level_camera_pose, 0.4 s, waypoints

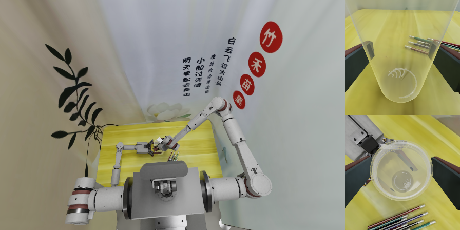R -127 1179 462, -43 81 40, 68 0 73, 70. L -114 1283 460, 94 34 10, 10 0 -99, 70. Camera 1352, -1 86 51, 100 1 0
R468795366457581540568500573070 L471821365594534510510500401070

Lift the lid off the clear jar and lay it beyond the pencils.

R468794366447581525543500590030 L472821365594534510510500401030
